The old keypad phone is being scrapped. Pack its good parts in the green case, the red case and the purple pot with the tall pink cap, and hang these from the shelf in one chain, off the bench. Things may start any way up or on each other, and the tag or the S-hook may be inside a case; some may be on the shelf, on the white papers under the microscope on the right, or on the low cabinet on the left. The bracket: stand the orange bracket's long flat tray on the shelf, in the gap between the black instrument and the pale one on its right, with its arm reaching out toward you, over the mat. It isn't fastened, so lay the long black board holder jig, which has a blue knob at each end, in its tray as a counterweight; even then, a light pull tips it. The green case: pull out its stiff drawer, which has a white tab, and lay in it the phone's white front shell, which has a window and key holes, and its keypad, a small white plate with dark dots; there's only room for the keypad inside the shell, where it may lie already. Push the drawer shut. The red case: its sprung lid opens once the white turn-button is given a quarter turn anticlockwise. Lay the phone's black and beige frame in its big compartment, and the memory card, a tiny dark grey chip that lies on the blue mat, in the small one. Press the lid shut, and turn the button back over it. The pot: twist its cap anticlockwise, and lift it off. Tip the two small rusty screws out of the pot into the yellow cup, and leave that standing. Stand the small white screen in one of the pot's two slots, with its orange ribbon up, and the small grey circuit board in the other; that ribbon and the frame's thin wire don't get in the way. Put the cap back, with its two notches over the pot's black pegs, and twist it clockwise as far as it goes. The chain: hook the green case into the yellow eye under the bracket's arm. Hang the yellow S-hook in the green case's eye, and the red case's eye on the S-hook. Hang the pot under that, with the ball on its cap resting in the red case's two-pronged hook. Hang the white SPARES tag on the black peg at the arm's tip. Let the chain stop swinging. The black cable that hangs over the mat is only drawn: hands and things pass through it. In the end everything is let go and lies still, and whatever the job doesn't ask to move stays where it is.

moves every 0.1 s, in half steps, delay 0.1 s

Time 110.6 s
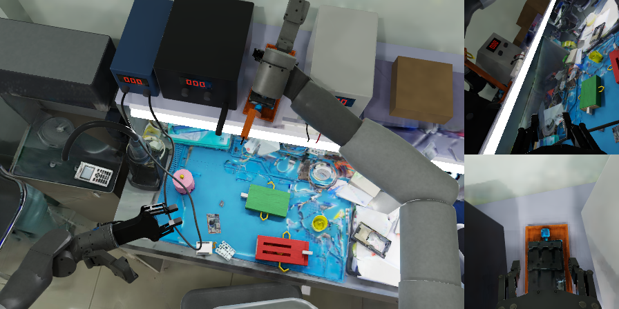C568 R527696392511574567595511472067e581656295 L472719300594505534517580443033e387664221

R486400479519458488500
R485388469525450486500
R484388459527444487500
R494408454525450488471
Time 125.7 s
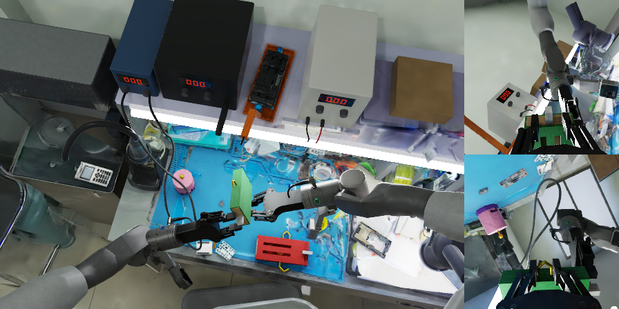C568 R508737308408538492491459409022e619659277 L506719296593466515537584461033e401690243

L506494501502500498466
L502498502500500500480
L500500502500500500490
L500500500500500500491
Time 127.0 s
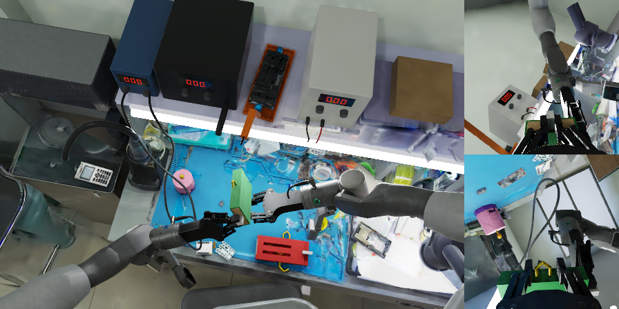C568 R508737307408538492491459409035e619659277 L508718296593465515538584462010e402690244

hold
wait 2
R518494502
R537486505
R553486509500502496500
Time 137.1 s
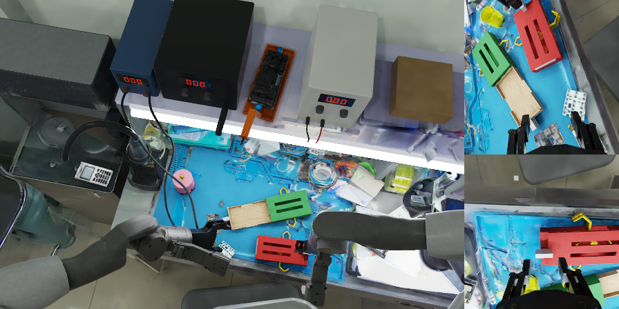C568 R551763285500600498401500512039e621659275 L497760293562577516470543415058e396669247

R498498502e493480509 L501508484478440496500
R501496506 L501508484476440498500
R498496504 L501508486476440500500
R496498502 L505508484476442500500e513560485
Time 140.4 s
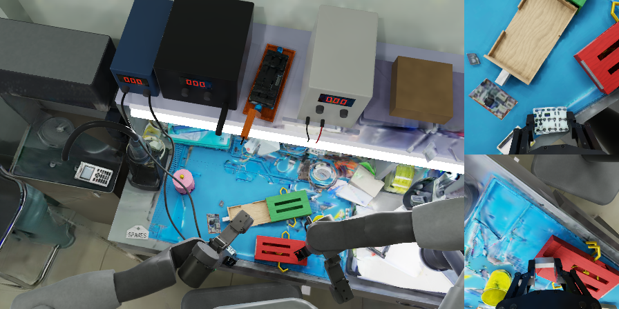C568 R551768285500600500415500447026e614654281 L498773288523594525575499434045e410699246

R502504498498422500500
R502504498500422500500
R502504498500420500500
R502504498500434500500
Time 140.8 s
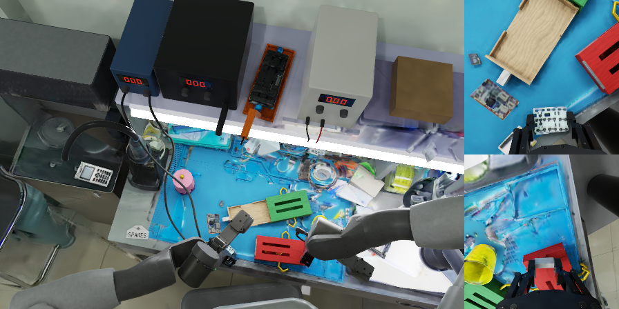C568 R551769285499600500461500408026e613653282 L498773288523594526575500434045e410698248

R502504498500448500500e489490507 Le499490510
R502504498500474500500e496500502 Le499490510
R502504498
R502504498
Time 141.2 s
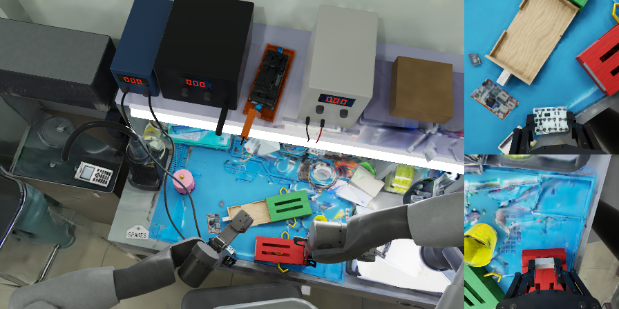C568 R551769286499600500490500401026e611651283 L498773288523594526575500434045e410696249

R502504498
R502504498
R502504498
R502504498
R502504498
R502504498500500498514 L500480498
R502504498500500498510 L498460500
R504488498498500500506 L481454516502498498490
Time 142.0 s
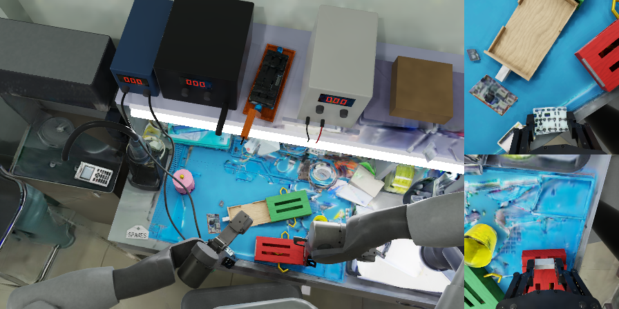C568 R551769285500600500490500401032e611651283 L497772287522595524576499434045e409695248

R504472498 L460460526504496496490
R522466502e534484473 L427464537501494492490
R538468499e549482461 L404462547499494490490
R532466525502508500500 L385464563499488492490
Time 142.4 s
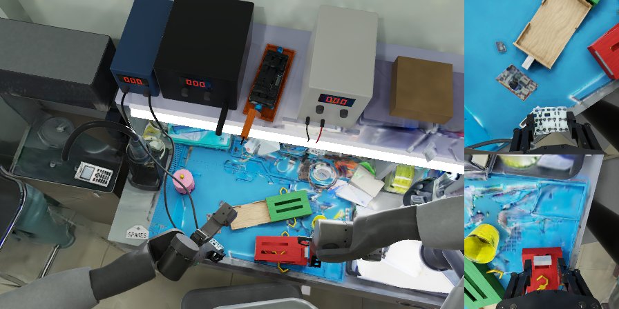C568 R554764285500600499490499400035e614648281 L487765290526594523577495436045e401688244

R519462552502512500500 L384466569499486492490
R472466587504518502494 L396474568500484496490
R431474605506522503494 L411480562498484498490
R399486600509518505500 L422492545496490496490
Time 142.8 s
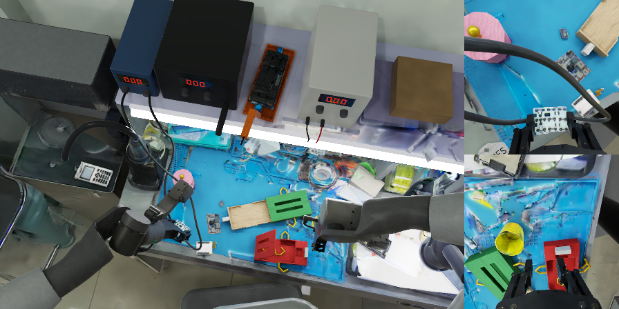C568 R553757296499600500480500402032e614645280 L466761301528593522582489444045e392677235

R387496585509518505500 L417500536496490496490
R376504568507516505500e389504556 L397512513494494497490
R371508556505516506500e376496550 L377520499492500497490
R372514552504514500500 L367522492494500499490
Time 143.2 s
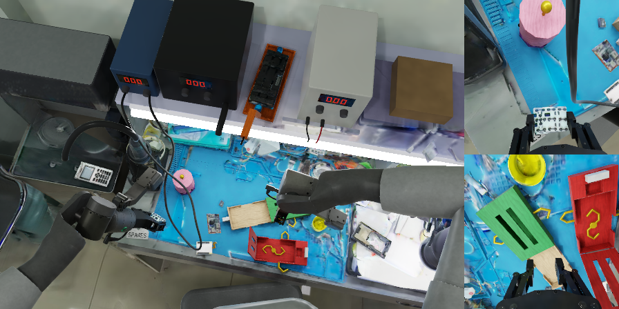C568 R529756312495600504466502406030e596648290 L447762306531593518583483447045e390672231

R371522542500516500500 L369520496496500498490
R372538524496516500500 L372520506
R377548519494518499500e359544501 L371520520500496502490
R408544508494514499500e389536492 L399516533502492504490
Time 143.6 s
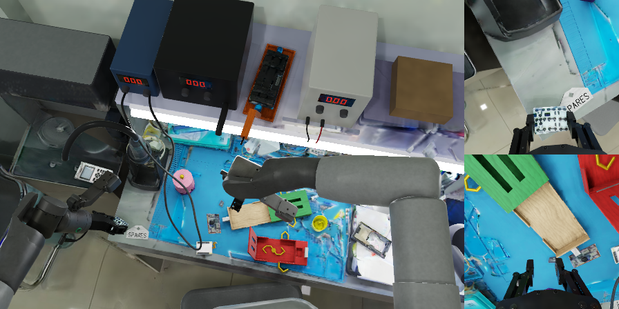C568 R503762319496600504455501411030e571654296 L421767305532594515583480447045e388668227

R443534509498510498500 L427512541504490504490
R478522504498506498500 L446512563507490505490e513530531
R494510499 L443516580507486509490e520538544
L460518606509478509490
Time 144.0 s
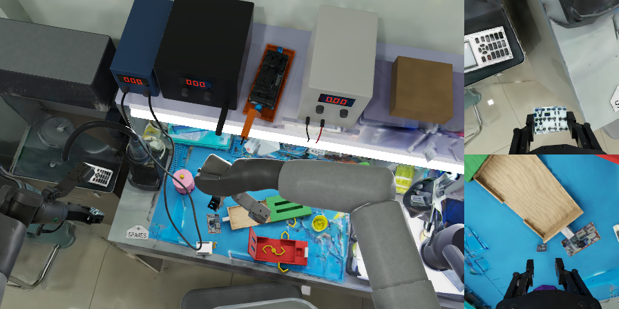C568 R493767321497600502450500413030e557659294 L404771314526594519587485453045e390672232

L465520624511476513490
L484514632513476511490
L492512627511476511490
L498516589507484507490
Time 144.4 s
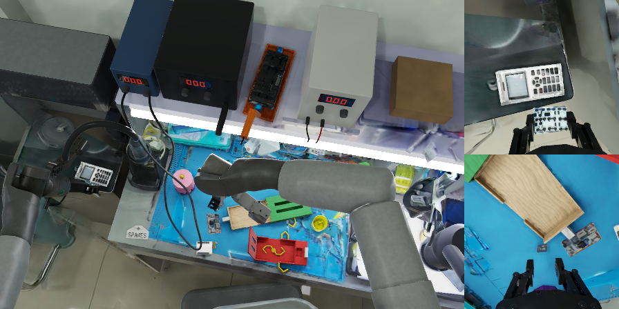C568 R493767321497600502450500414030e556659294 L397776337513595529595496468045e398680246

L503520552504492504490
L498512522e521518514
L503500510e506512501
L507498505
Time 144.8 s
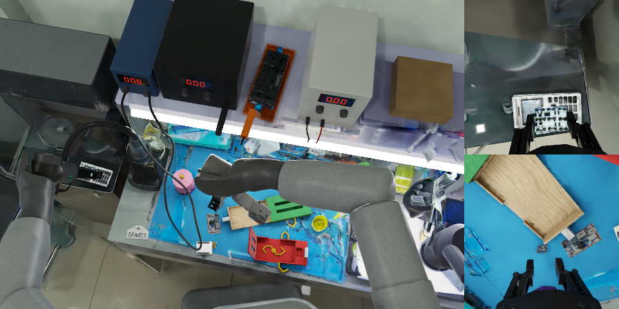C568 R493767321497600502450500413030e556659294 L396779347508594532596500474045e406684255

L506498503
L506498503
L506498503
L504498504
L504498504
L504498504
L504498504
L504498504
L504498502
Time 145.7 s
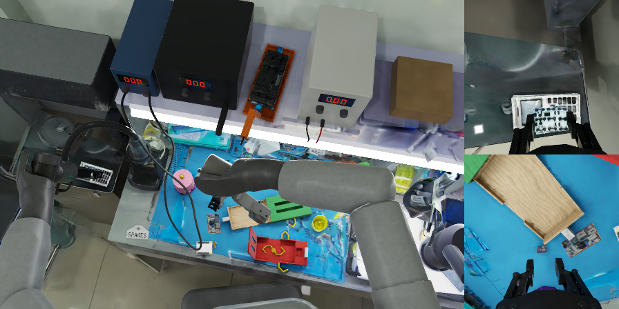C568 R493767321497600502450500413030e556659294 L397779347509594532597500474045e406684255

hold
hold
hold
hold
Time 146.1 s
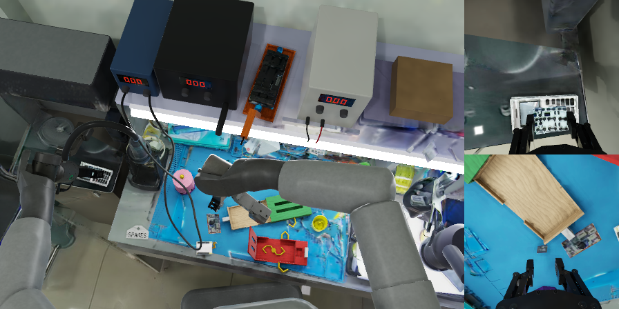C568 R493767321497600502450500414030e556660294 L397779347509594532596500474045e406685255

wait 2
R502518502 L498512500
R504538502498502500500 L498524502
R500540498 L500530500
R496530496 L500528498
R496514496500500502479 L500518496500498500514
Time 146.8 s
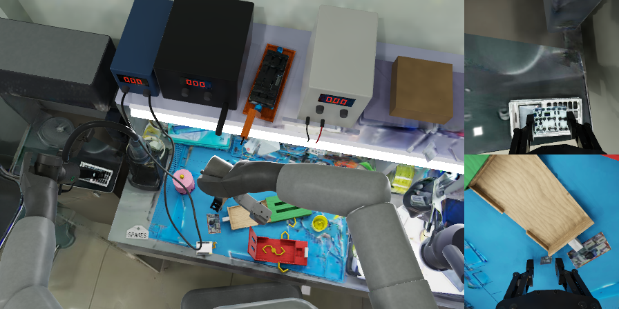C568 R494773321497600501449499414030e556663294 L397783348509594533597499474045e408686256

R496504496500500502479 L500508496500498500510
R498500498500500500487 L500502500500500500506
R496500500500500500494 L500500502
R496500500500500500494
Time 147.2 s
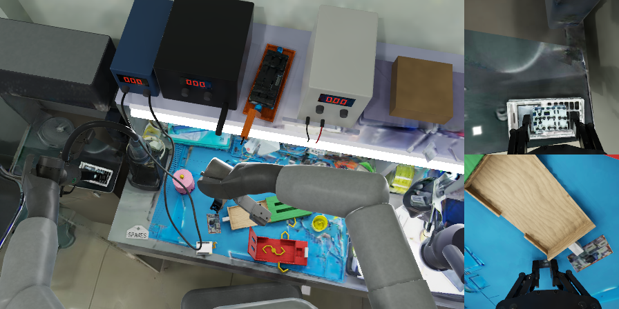C568 R494775321497600501449499414015e555664293 L397784347509594532597499475054e409687256

R496500496500500500494
R496500496
R496500496
R496500496
